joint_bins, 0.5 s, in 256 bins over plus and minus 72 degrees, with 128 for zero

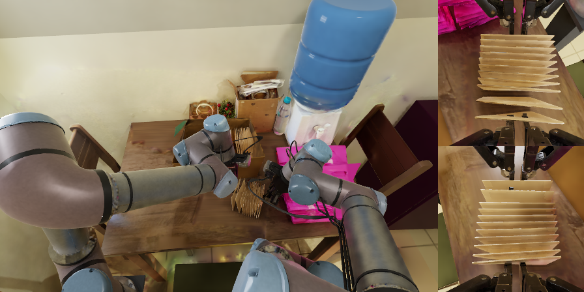R joints 64 -112 142 -110 -71 86, 306 -216 96, -1 36 -93, 92 -36 -15, 11. L joints 36 -75 110 -127 -109 -123, 353 -96 95, -24 -19 -95, -92 36 16, 12. Camera -92 -43 897, 64 0 -77, -3 -100 -2

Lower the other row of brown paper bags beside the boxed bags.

128 118 106 161 128 128 33 128 117 113 154 128 128 35
